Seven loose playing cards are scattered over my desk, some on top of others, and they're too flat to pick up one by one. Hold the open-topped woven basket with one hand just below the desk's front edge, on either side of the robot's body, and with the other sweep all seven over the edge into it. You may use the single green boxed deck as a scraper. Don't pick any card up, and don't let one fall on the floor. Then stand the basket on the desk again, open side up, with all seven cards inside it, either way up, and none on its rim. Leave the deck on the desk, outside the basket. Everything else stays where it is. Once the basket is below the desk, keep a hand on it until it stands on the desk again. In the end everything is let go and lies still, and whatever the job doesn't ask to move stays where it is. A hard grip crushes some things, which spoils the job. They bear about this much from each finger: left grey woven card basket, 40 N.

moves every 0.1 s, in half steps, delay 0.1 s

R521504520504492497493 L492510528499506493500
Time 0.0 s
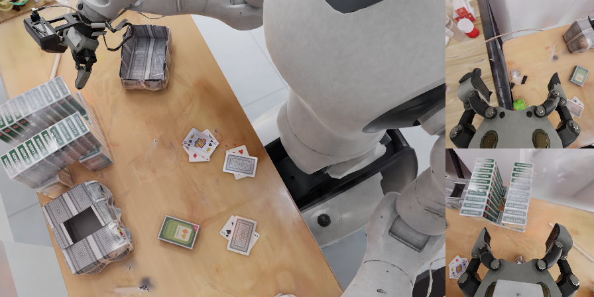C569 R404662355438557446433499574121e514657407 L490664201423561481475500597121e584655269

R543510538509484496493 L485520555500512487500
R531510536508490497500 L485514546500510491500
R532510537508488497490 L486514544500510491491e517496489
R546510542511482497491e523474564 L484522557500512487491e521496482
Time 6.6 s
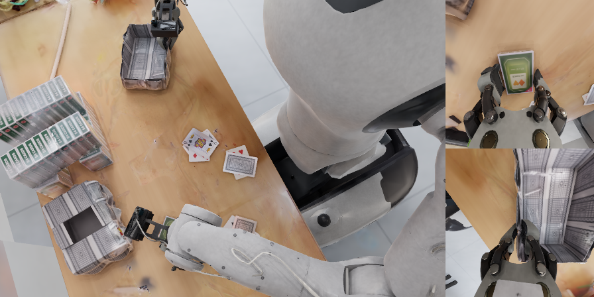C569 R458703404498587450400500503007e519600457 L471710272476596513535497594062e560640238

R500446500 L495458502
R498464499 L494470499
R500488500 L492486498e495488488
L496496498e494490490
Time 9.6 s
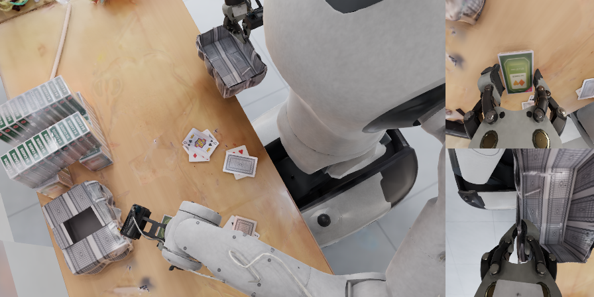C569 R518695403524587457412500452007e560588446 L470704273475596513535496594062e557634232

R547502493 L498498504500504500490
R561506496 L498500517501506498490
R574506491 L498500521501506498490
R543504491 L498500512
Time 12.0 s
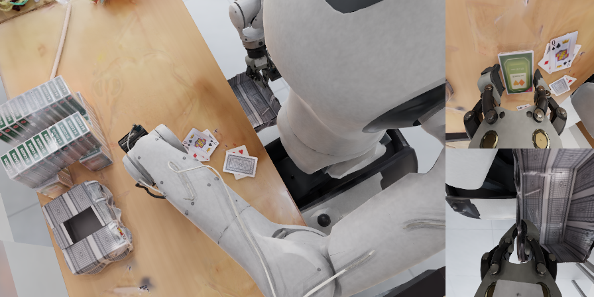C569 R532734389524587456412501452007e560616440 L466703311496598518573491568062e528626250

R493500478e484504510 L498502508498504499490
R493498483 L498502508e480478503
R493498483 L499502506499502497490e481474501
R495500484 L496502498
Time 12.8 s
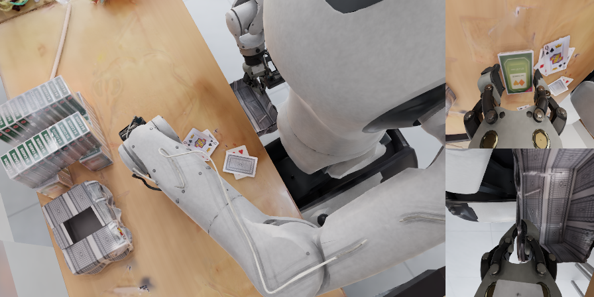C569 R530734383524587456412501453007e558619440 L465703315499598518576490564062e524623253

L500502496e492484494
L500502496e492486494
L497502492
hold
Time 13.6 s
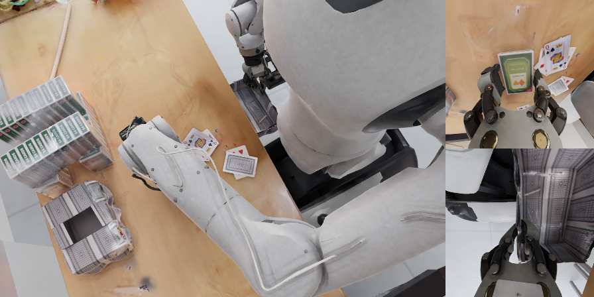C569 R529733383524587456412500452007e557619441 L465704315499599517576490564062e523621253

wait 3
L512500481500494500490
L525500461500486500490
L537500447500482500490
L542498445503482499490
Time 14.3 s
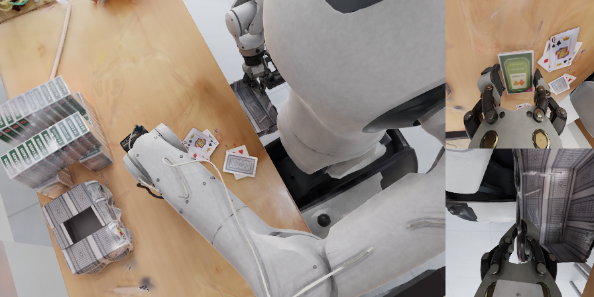C569 R529733383524587456412500452007e557619441 L469704307497599516570490571062e527622246

L540498449503484499490
L538500448502484501490
L540498449502482501490
L541500443500480500490
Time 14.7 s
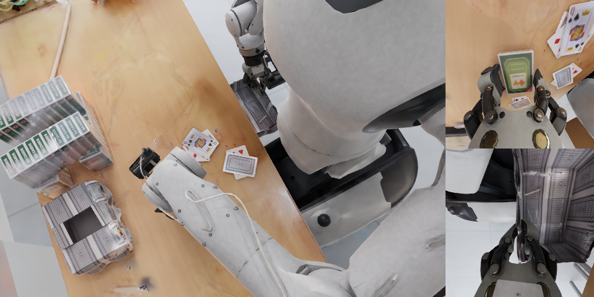C569 R529733383524587456412500452007e557619441 L477704295495599516560490579062e537621234

L540498444500482500490e550488452
L541500443503482499490e552486453
L541500443501482498490
L542500441500480500490
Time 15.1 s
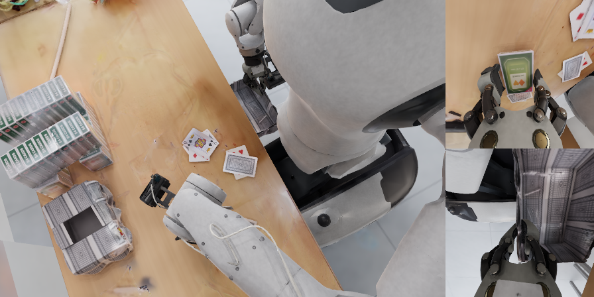C569 R529733383524587456412500452007e557619441 L485704282493599515548490587062e548619225

L542498445502482501490
L543500443500482500490
L540498444500480500490
L540498444503480499490
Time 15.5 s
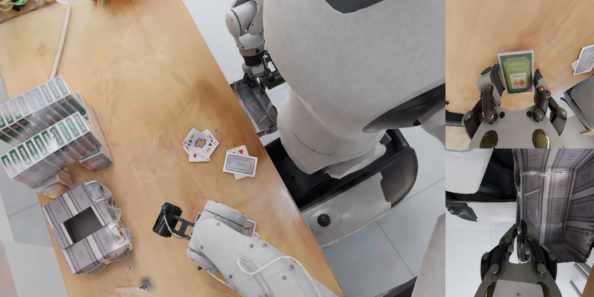C569 R529733383524587456412500452007e557619441 L492704272491599514536490593062e558617218

L541500443503480499490
L541500443500482500490e566492485
L538498450500484500490e560494489
L532500460500486500490
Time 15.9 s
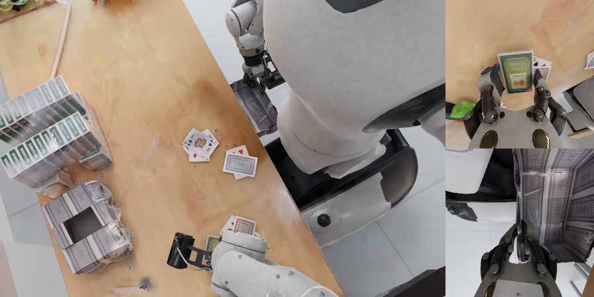C569 R529733383524587456412500452007e557619441 L500704258489598513522490597062e571614214

L525500470500488500490
L515498483503494499490
L511498488502496501490
L510500485500494500490
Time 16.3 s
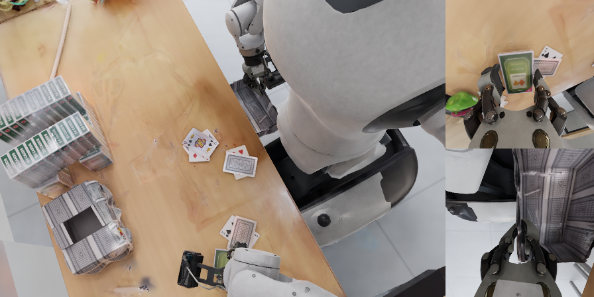C569 R529733383524587456412500452007e557619441 L504703253488598513516489598062e578612213

L512500486
L508498489500496500490
L509498491
L510500494502496501490
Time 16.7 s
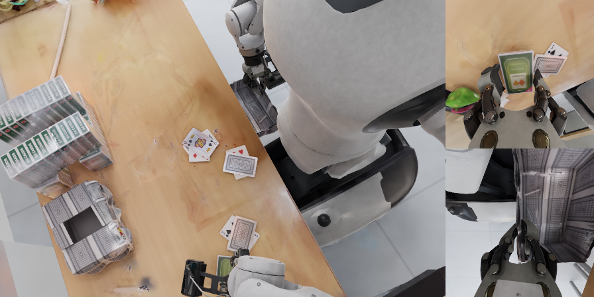C569 R529733383524587456412500452007e557619441 L506703250488599512512490599062e580611212

L508500493
L509500491500496500490
L504498497
hold
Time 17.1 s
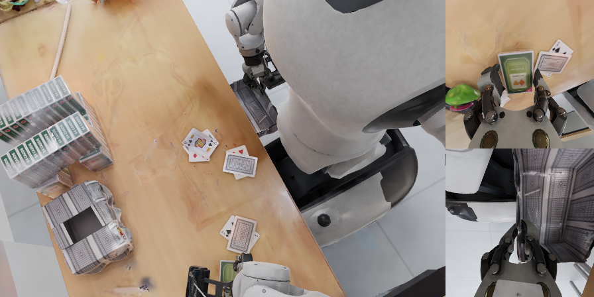C569 R529733383524587456412500452007e557619441 L507704247487599511509490599062e582610212

L500498504
L500498504
L500498504
hold
hold
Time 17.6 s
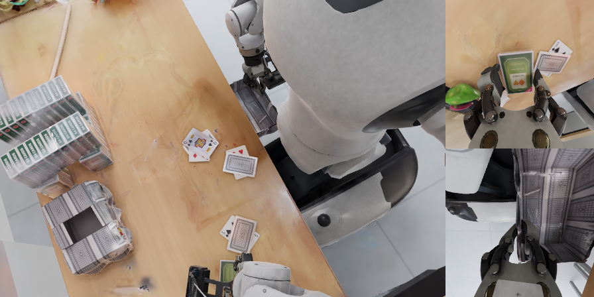C569 R529733383524587456412500452007e557619441 L507703248487598512509489599062e583609212

hold
R502500496 L512506486500492500490
R504500493 L524510472500482500490
R505500487 L523522474500488500490
R507500481 L512530486
R510500480e491502504 L505522494498500499514
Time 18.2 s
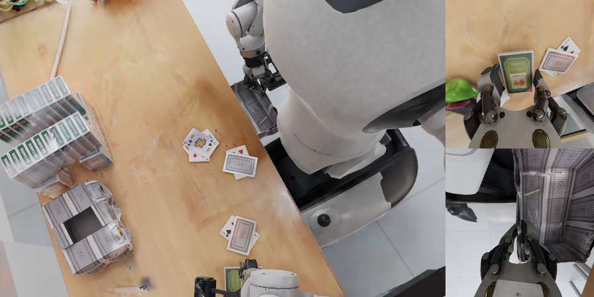C569 R530734381524587456412500452007e557619441 L510706244486598511502489599062e586609212

R510500480e487500507 L504510500499500497507
R509500487 L501510512
R504500488 L502516517
R501500494 L504514531500498496500
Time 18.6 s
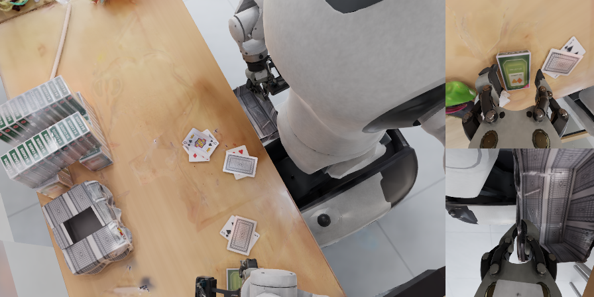C569 R532734378524587456412500452007e556619441 L511708245486598511502489599069e585610212

L504506540501496494500
Re485496512 L499502558504498493500
Re481496515 L500502565503498490500
L499500572505498491500
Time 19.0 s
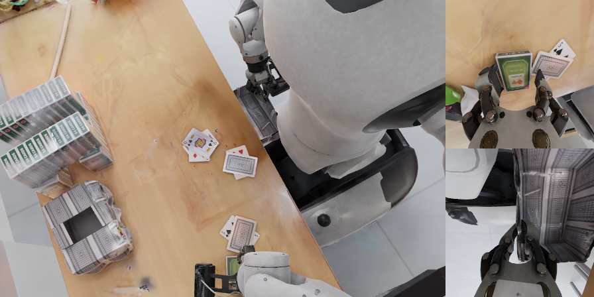C569 R532734377524586456412500453007e555619442 L511710254491599511498489599069e581614214

L497498571505498491500
L496498568505498491500e471536521
L495498570505498491500e472538524
Re479496514 L495500570505498494500
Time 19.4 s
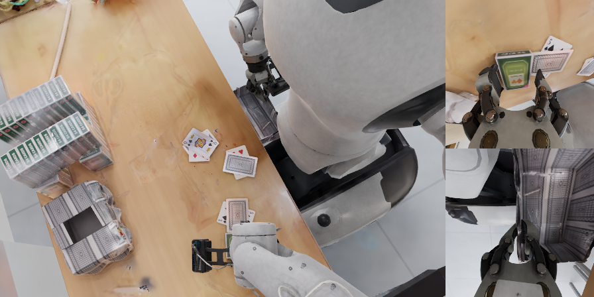C569 R532734377524586456412500452007e553619443 L511709269498599514494486599069e573621218

Re476496515 L494500567505500496500
L496502563
L497502566503504499500
L499502567502508501500
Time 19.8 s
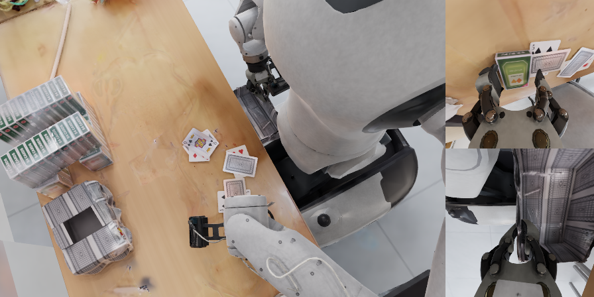C569 R532734378524587456412500452007e551619444 L509709283500599517494484598069e567627222

L502502566502508501500
Re480496512 L502502569500506500500
Re480496512 L501502568500506500500
L502502569499508502500
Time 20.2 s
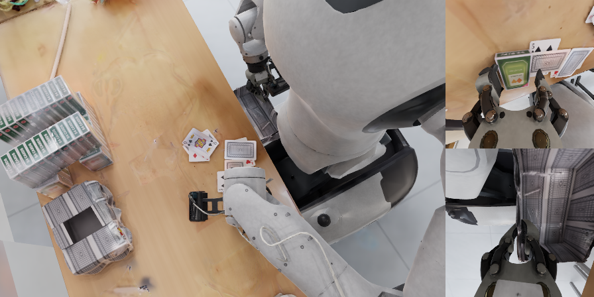C569 R532734377524586456412500453007e550618445 L509709295500599517497483599069e562631227

L501504564496506503500e471528539
L502502564497510501500e469526542
L505504568497512501500
Re482496509 L504504565496514503500
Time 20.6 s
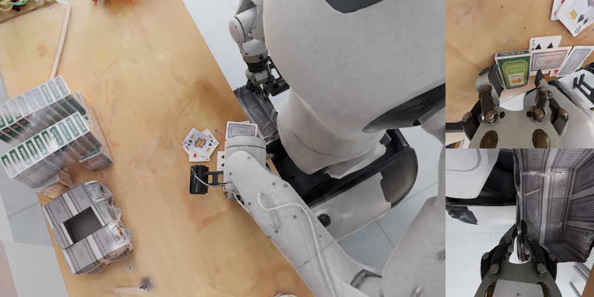C569 R532734377524586456412500452007e549618446 L509709310500599515504485599069e554636235

Re481496510 L507504565496514503500
L506504562495514502500
L508504563495514502500
L505502564496508503500
